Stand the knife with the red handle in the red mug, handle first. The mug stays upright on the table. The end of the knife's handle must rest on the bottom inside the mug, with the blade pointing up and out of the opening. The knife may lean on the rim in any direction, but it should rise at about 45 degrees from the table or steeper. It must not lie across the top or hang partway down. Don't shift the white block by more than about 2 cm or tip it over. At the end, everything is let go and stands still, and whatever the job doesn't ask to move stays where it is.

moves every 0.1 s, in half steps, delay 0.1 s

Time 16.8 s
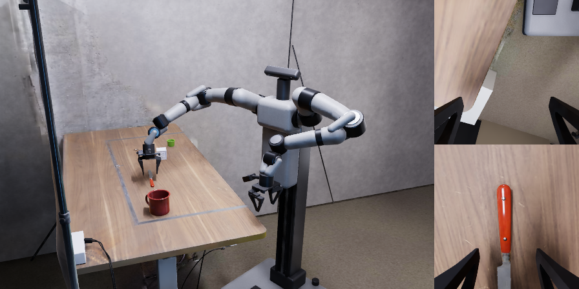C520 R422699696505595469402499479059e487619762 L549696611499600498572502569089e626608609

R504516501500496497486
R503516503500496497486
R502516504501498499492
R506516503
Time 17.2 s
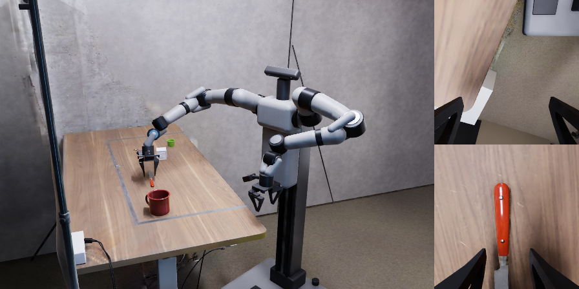C520 R422701696506595469402499478045e487621762 L549696611499600498572502569089e626608609

R504516501
R502516504
R503516503
R503512503
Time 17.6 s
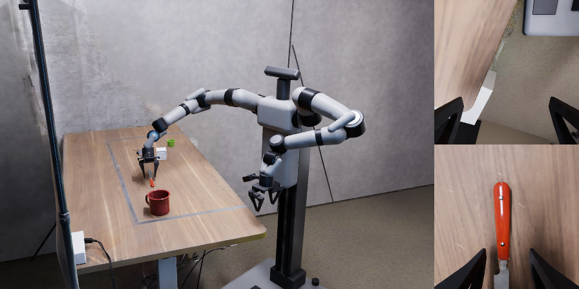C520 R422703696507595469402500478045e487622761 L549696611499600498572502569089e626608609

R503512503501498501486
R503514503501498501486
R503516503500496500493
R504516501
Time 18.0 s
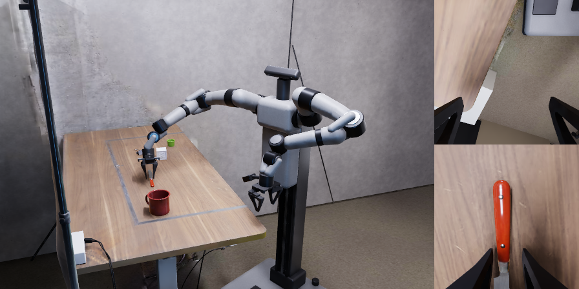C520 R422704696506595469403499478030e486623761 L549696611499600498572502569089e626608609

R503514503
R503512503
R503508503503498500469
R502506504503498500469
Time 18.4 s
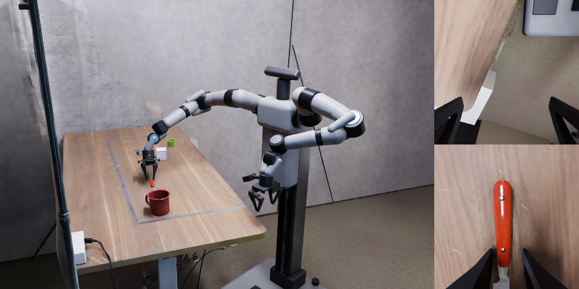C520 R422706696507595469403499477017e486624761 L549696611499600498572502569089e626608609

R503504503501498501483
R503504503500500500488
R503504503501500499488
R503506503501498499488
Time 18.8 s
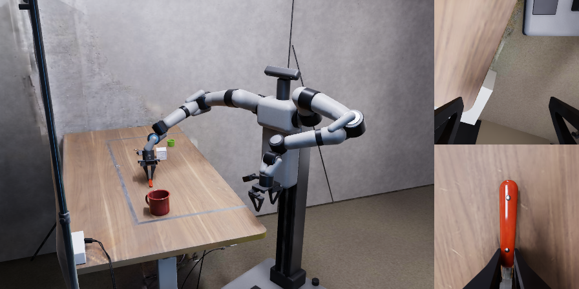C520 R422706696506595469403499477013e486624761 L549696611499600498572502569089e626608609

R504504501
R503504503
R503504503
R503504503
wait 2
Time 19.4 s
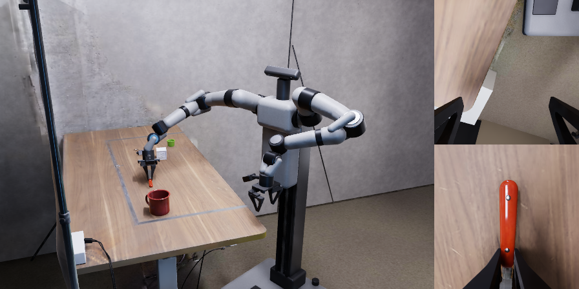C520 R422706696506595469403499477013e486624761 L549696611499600498572502569089e626608609

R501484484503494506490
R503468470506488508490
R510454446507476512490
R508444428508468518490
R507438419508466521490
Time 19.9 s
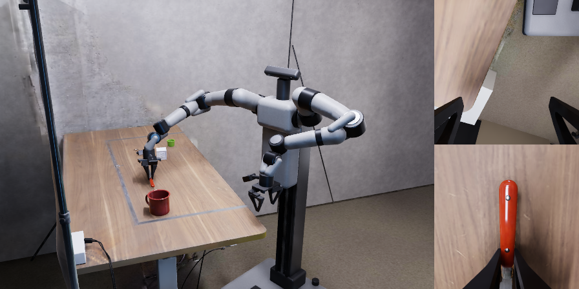C520 R423701689503597477407494463013e485624759 L549696611499600498572502569089e626608609

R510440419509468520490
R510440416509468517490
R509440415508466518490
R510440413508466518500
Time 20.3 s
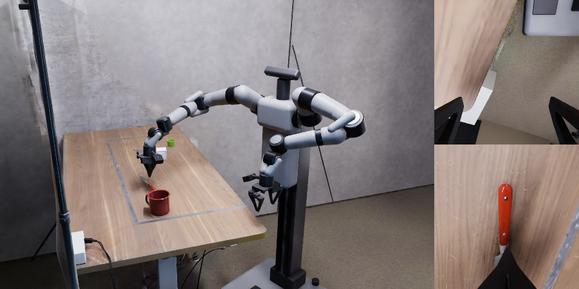C520 R424691676494599486419487443000e483624753 L549696611499600498572502569089e626608609

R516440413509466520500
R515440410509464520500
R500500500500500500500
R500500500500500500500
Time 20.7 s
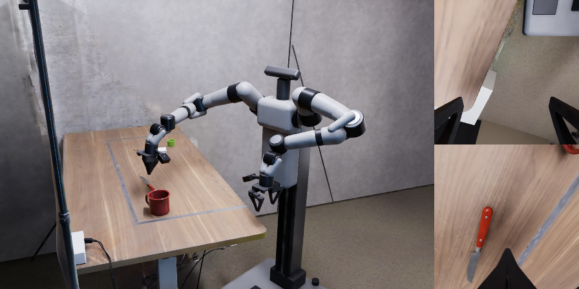C520 R428682661488598487433483428000e481625746 L549696610499600498572502569089e626608609

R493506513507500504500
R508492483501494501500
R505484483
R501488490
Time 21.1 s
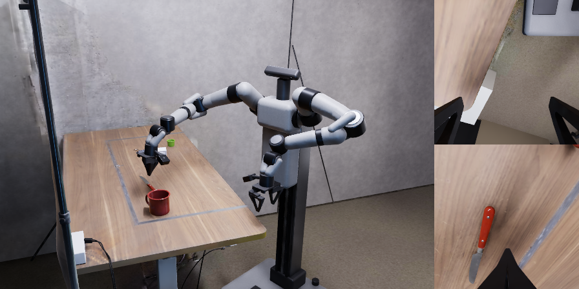C520 R426685665488599492431486429000e481625746 L549696610499600498572502569089e626608609

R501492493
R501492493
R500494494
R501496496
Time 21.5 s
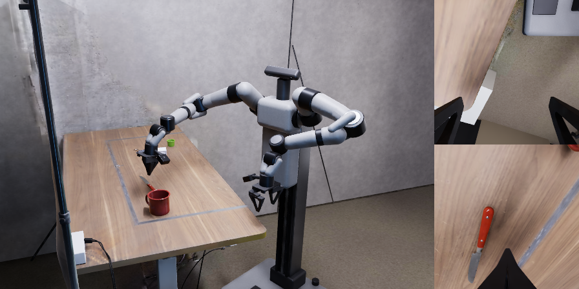C520 R426684665487599492432485429000e481625746 L549696610499600498572502569089e626608609

hold
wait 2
R498500511496504496540
R495502523493508490540
R491502527493510490540
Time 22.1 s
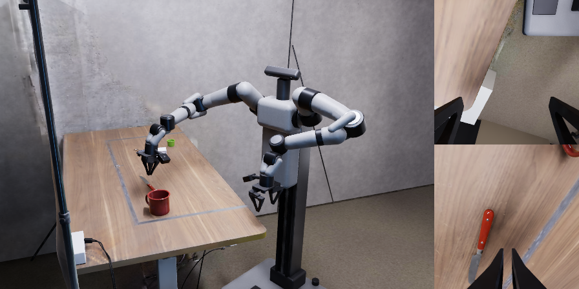C520 R426683665490599489430485430029e481625747 L549696610499600498572502569089e626608609

R492512531497510489540
R495518531495510487540
R490516534495512487533
R488514536494512489516
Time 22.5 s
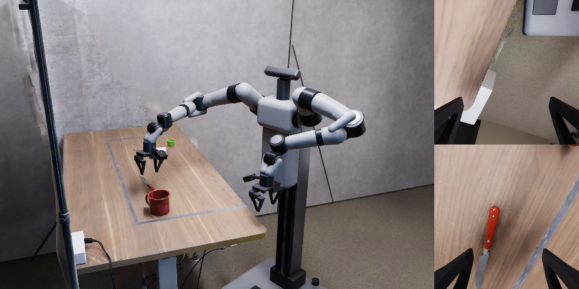C520 R426684669497599485425488435084e482624750 L549696610499600498572502569089e626608609

R492514529495508490506
R492516526495508490500
R494518524495510490500
R494520524495510490500
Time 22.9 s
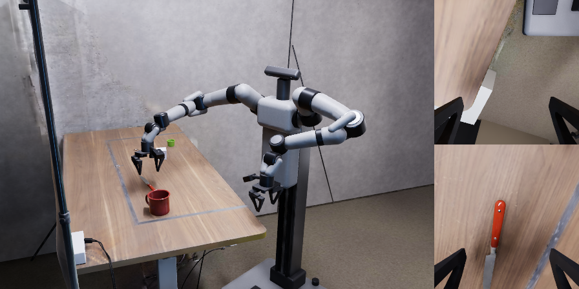C520 R425686673503598481421491439088e483624752 L549696610499600498572502569089e626608609

R492518523495510490500
R492516520496508493500
R493514519497508494500
R496512516497506494500
